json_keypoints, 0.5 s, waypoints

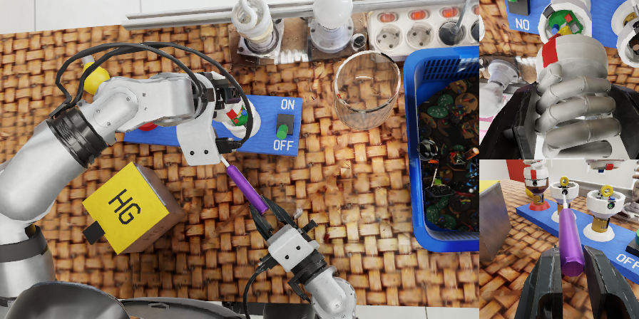R 188 -91 89, 75 65 -11, 65 -76 0, 18. L 344 -33 161, 29 -12 -95, -5 99 -14, 52. Camera 145 -202 853, 15 19 -97, 4 -98 -18
{"right": {"points": [97.5, -168.9, 102.3, 175.4, -76.6, 89.2, 200.0, -105.1, 89.2]}, "left": {"points": [309.1, -19.6, 274.6, 342.4, 2.4, 155.8, 345.9, -69.1, 165.5]}}

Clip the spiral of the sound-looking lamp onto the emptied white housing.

{"right": {"points": [97.6, -168.4, 105.4, 180.6, -81.8, 92.9, 195.8, -99.5, 92.6]}, "left": {"points": [309.2, -30.9, 268.1, 341.6, -15.0, 149.8, 345.0, -74.7, 158.1]}}
